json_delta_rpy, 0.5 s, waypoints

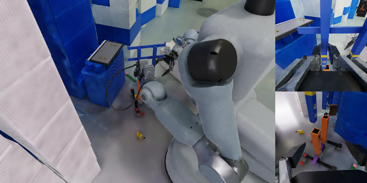R 388 -70 267, 10 85 -52, 99 -9 4, 94. L 404 68 387, 83 -48 -29, -51 -86 -2, 16. Camera -143 566 1000, 50 -44 -75, -66 -75 0

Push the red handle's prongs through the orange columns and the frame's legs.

{"right": {"position": {"x": 0.1, "y": -0.1, "z": 0.2}, "rotation": {"roll": -0.4, "pitch": 0.0, "yaw": -0.5}}, "left": {"position": {"x": -1.1, "y": -8.4, "z": -12.7}, "rotation": {"roll": -0.9, "pitch": -0.9, "yaw": 0.4}, "grip": 0.00}}
